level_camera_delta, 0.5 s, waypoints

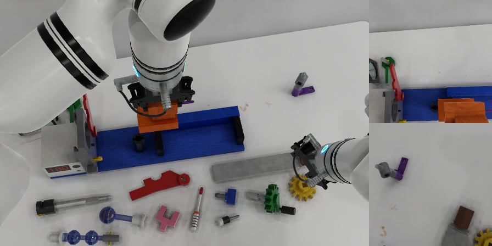R 214 685 271, -1 93 36, 54 31 -78, 38. L -34 539 313, -4 97 25, 99 0 15, 44. Camera 785, 0 89 46, 100 0 0

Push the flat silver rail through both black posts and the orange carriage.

R495524526480546509499 L500500500500500500456
